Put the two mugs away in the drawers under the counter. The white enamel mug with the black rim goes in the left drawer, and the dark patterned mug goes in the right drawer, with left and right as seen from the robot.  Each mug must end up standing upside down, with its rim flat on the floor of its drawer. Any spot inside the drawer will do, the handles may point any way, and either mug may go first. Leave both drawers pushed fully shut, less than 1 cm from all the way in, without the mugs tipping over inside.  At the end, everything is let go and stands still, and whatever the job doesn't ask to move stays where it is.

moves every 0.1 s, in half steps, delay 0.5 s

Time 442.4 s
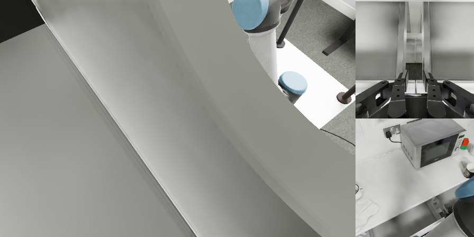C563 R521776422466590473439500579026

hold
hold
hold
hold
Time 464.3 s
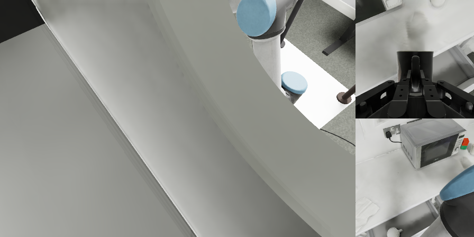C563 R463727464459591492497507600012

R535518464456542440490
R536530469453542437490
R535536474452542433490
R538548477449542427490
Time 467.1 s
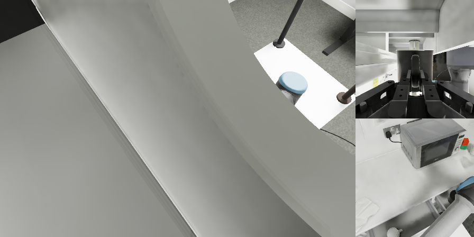C563 R482767447559524423580500560012

R494570499500500502490
R490558502502500502490
R489542507507500505490
R488538511510498506490
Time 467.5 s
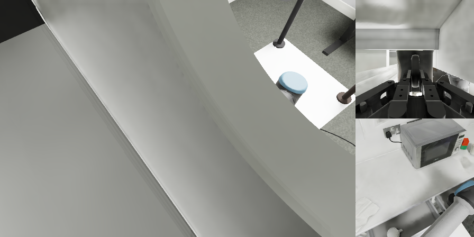C563 R481781447558524423580500560012

R490532510510498506490
R490526510508498507490
R497518503
R498510500
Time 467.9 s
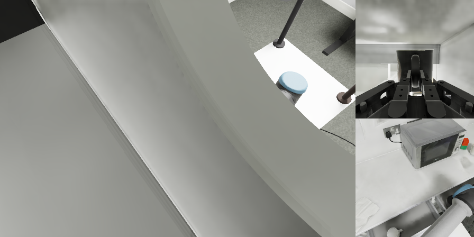C563 R480791448558526423580500560012

hold
hold
R502504498
R502504498
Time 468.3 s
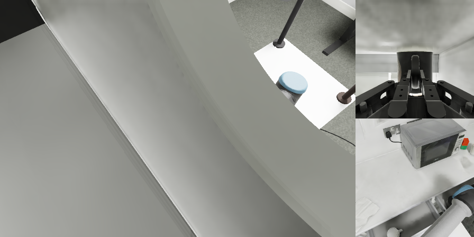C563 R478796450557533425580500560013

R502502498
hold
hold
hold
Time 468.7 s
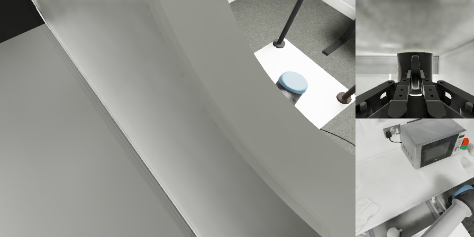C563 R478796450557533425580500561013

hold
R500502500
R498504500
R498502500500500500528
R498502500500500500528
R500500500500500500528
R498500502500500500516
R495488507
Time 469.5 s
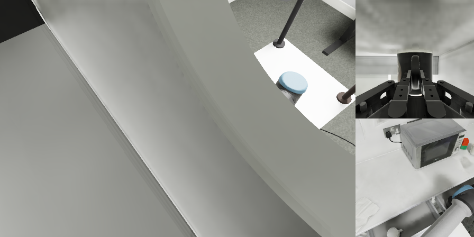C563 R478796450557533425579500561013

R491474514
R494450512
R500434508
R505416505
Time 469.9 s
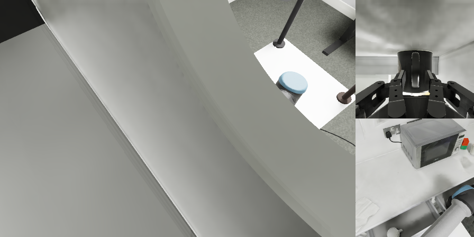C563 R478796450557533425579500561040

R504404507
R504396509
R505390511
R510378500508500517500
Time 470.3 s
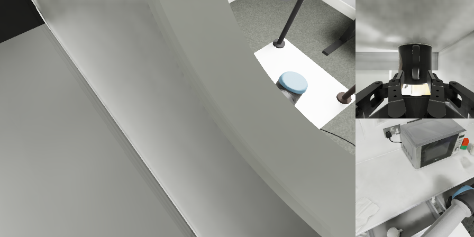C563 R477789451558532425579500561040

R516368488515496531500
R533386472517490556500
R544414468513486567500
R572448465502482584500
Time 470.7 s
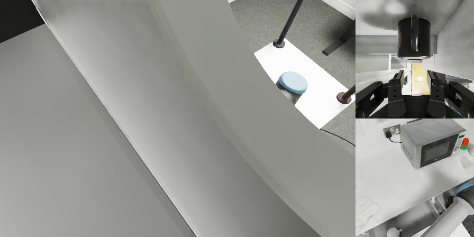C563 R478773452558532425579500561040

R587462475496480593500
R602476479492474604500
R601478484495470608500
R595486483502464608500
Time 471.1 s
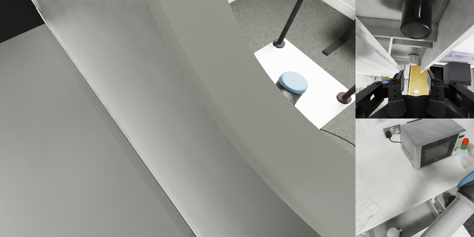C563 R483755447550552431574516566040

R583490486508460609500
R578508483519456604500
R580520482527456603500
R584544479539460594500
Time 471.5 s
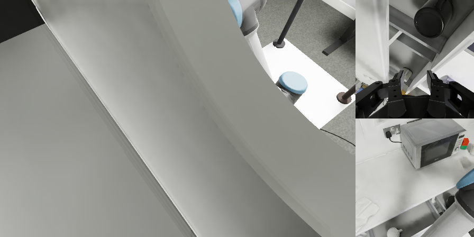C563 R500751442521572434541555573040

R586556481544462588500
R575574479546470570500
R563582480543476554500
R539592481532486532500
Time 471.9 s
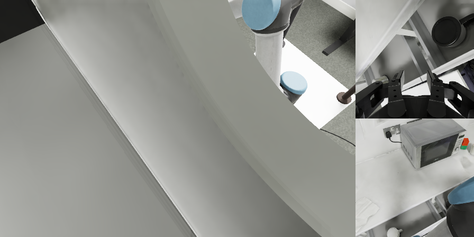C563 R515753438487580442481556581040

R525596482525488519500
R507594486514492507500
R501588487509494504500
R499554496
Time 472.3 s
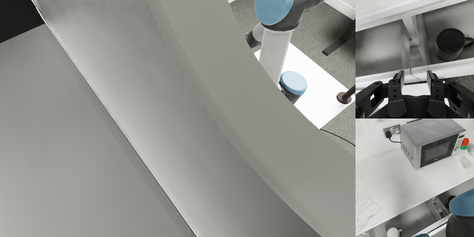C563 R529765434459581458446515583040

R500524498
hold
hold
hold
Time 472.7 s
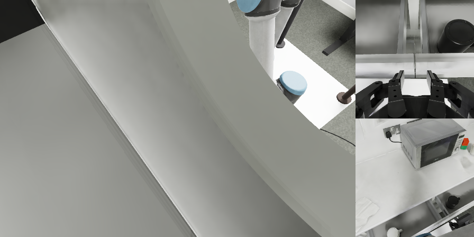C563 R532782431455582465440501580040

hold
R496498499
R491498496
R488498492
R488500492
R490500494
R490502494
R490500494
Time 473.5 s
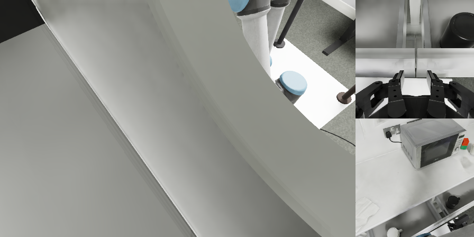C563 R531785430455582465440500580040

R490500492
R487500489
R485500487
R478500482
